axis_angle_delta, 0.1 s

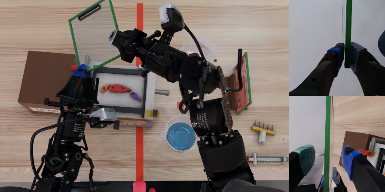R 350 40 299, 56 75 -36, 14 -51 -85, 30. L 307 111 249, 93 -22 29, 14 -51 -85, 5. Camera 44 -13 896, 29 0 -96, -1 -100 0

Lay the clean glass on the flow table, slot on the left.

right position: 0.3 0.7 -0.3; rotation: -0.47 0.09 0.88 0.5; gripper: 3.0
left position: 0.0 0.0 0.0; rotation: 0.07 -0.52 0.85 0.1; gripper: 0.0
